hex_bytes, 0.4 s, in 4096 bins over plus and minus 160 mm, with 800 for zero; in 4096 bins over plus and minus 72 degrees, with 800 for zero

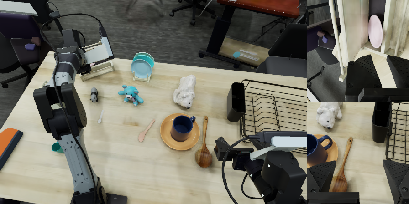R 279 569 200, -1 52 85, 100 0 1, 92. L -341 652 611, -22 78 58, 27 62 -73, 29. Camera 758, 0 86 51, 100 0 0

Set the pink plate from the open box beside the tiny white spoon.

80B8068028038007FC0027FE7F97FD8048007FFAEA
